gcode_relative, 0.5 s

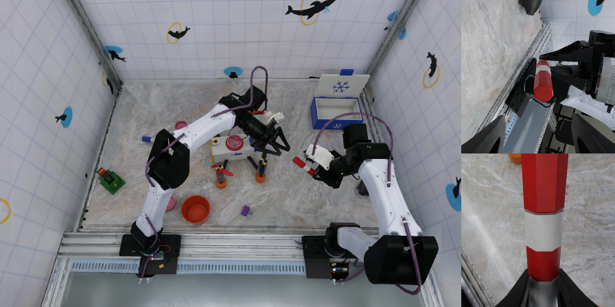R 200 -245 151, 20 36 -91, 87 -49 0, 20. L 264 -131 200, -45 -78 -43, -20 -38 90, 51. Camera -172 14 950, 49 2 -87, 1 -100 -2

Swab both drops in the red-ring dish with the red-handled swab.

T1 G91 G1 X0.0 Y0.0 Z0.0 A-0.1 B0.0 C-0.1 S0.0
T2 G91 G1 X-7.9 Y-21.8 Z-6.3 A-0.1 B0.9 C1.1 S50.1
